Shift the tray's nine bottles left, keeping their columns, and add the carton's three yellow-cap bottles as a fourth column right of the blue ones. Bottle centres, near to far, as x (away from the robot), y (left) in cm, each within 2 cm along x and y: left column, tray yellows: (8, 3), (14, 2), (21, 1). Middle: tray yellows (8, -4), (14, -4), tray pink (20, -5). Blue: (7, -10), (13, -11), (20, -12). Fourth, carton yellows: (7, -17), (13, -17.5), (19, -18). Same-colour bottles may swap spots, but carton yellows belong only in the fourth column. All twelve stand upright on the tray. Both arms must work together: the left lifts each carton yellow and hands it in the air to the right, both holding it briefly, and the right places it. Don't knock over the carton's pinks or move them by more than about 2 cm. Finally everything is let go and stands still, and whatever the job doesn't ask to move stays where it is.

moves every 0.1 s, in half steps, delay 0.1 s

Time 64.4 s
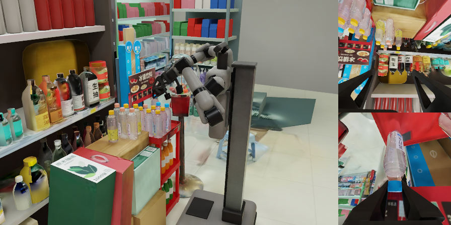C520 R474665779457583537436501423029e572578769 L484607643428563529464502407089e550621575

R488500453498484501490 L464522546500490489463
R483500434498464501490 L443542578494480474476
R478502421500446500490 L429548599492470464500
R481504430500444500490 L425558611490464457500
R487508439499444498490 L425558609489460455500
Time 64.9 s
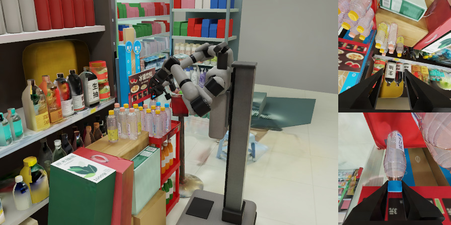C520 R470664766448583522461500408029e570577768 L470617661442580514487508401051e533607581

R486510437499446498490 L428564608491462454500
R483508434502448499490 L435574607491464454500e393370615
R483508436500470500490 L444586597494470462500e415386622
R487510445499490498490 L444576593494476474500
R493518471 L459562576497488488500
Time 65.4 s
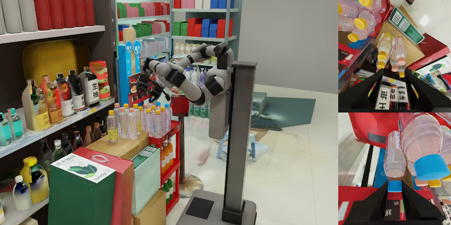C520 R467665753445583505492501400029e566578767 L453635685472596495521501402051e508583602

R498524484 L471564552498496494500
R501522491498498501520 L492546524e486492536
R505518496497498499520 L492516507e496486517
R503514497500498500515 L497494503
R505516496 L500492506
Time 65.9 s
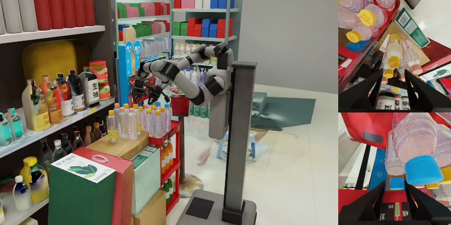C520 R466666751444583505492500400047e564579766 L448644690475597493524499403051e503580614

R507516497 L502498506
R509516496 L502498506
R507512495 L501498504
R505510496
R505508496
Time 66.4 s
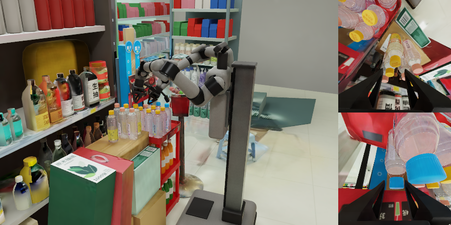C520 R465666751443582505493501400047e564579766 L449644691475597494524500403051e503579614

R503506497
R502504499
R502504499
hold
hold
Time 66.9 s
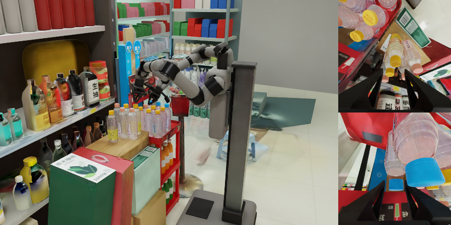C520 R466667751444583505493501400047e564579766 L449644691475597494524500403051e503579614

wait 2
R500478500500500500505 L499514496
R500456500500500500505 L500528494
R500440500 L499540492
R496426501 L496548491
R494448500 L494542490498500501490e497498508
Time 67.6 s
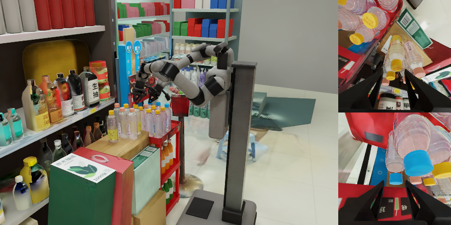C520 R466660751444583504493501400051e566576766 L449648691475597495523501403051e502580614

R497476499 L497534493496500501490e497490510
R500492500 L499514496496500501471
R503494501 L496498501499500503478
R503494501 L495498498500500500488
R502496499 L495498498500500500489
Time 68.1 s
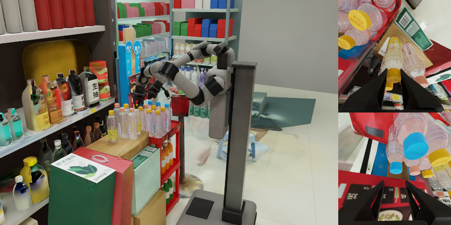C520 R466657751444582505493501400051e567574766 L449654690476597493524499403030e502580615

L497500497500500500489
R499496498 L501476497
L508456499
L506458500
L499472503
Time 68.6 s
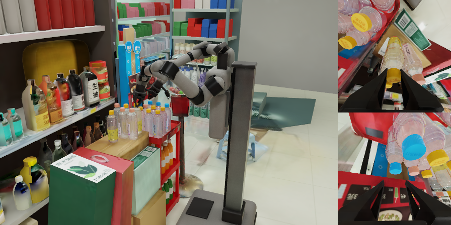C520 R466656750444583504493501400051e567574766 L450649690476597493523499403030e502579615

L499492498
L499496496
L499494496
L499494496
L499494498
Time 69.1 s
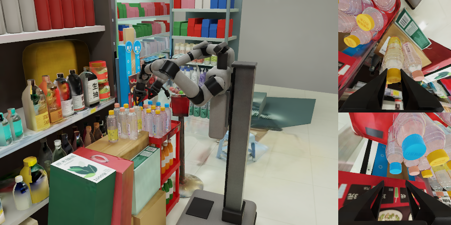C520 R466656750444583504493501400051e568573766 L450649690476597493523499403030e503578615

L497496499
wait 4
R519478493 L509474501501504502490
R537456484 L518448502499508503490
R556420474500496506539 L535408506501526502490
R570402470501494513539 L545388506501544502490
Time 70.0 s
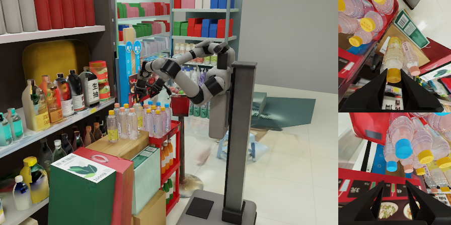C520 R472648746443582503495500400064e576569765 L454640690475597495515498401030e505575613

R579404454500486528526 L555378509501556502490
R575410438499478541506 L555380515501562502490
R570438415496474545500 L563402546503566501490
R558454402496474545500 L569426572500566500490
R542474410497480531500 L573468598499560498490
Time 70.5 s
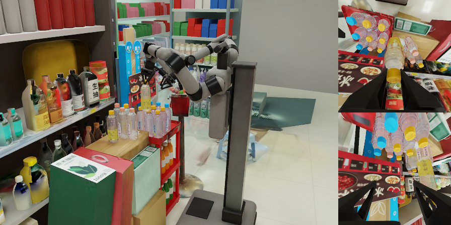C520 R490630727421561489513499401089e599563764 L469612698476597510461499408030e509568613

R528486429499488520500 L569494606499554498490
R509492468500496511500 L553510585499536498490
R505500490 L537514561497520499490
R500500504e500488489 L513512527497508499490
R499500503e498488490 L503508512
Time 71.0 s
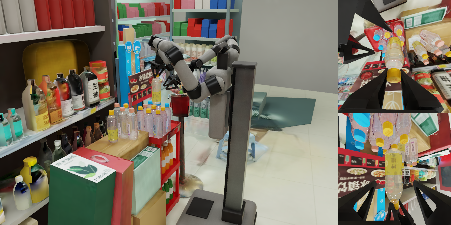C520 R494629718417554484518499402089e604563763 L481611716480597515437499423030e508563627

R496496501 L499506503
R495492498 L499506503
L501508502
L501506502
R501504502 L498506501
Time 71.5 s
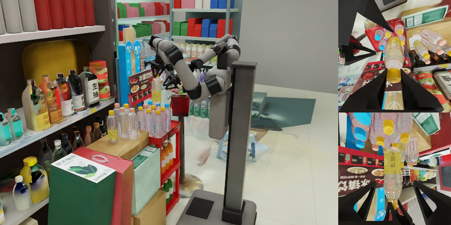C520 R494628718417553484519500402089e604562762 L481611716481597515436500423030e508563628

L498506501
hold
hold
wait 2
R480500499
R460500496
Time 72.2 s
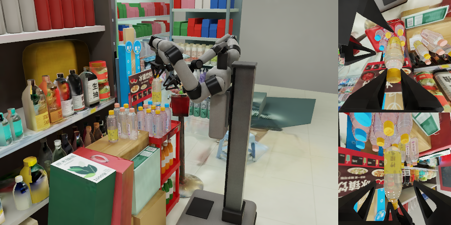C520 R493629718417554484519500402089e601562762 L481612717481597515436500423030e508563628

R440500494
R432508492
R444510494502500499495
R458506493500500500495
R480506497499502498460
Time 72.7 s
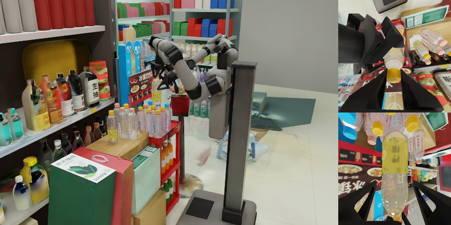C520 R480629716417553483521501402084e589562763 L481612717481597515436500423030e508563628

R490502502500502500462e490496495
R498502501500502500476
R501502502499502498490
R501500502499502498490
R501500502500502500491
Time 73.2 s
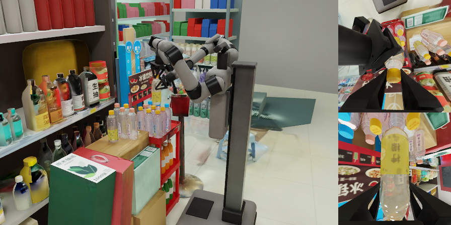C520 R478629716417553483520500402056e587562763 L481612716481597515436499423030e508563628

R501502502
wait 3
L500498500500500500523
L500498500500500500523
L499500498500500500517
R495490498 L501504497
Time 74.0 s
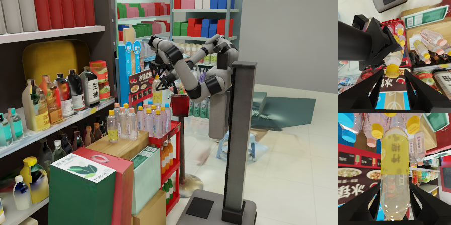C520 R479631717417554484519500402056e587562763 L481611717480597516437500423051e508563628

R495490498 L502504499
R497490497
R497494499 L502504499
R497494499 L502484499
R499496498 L500462500
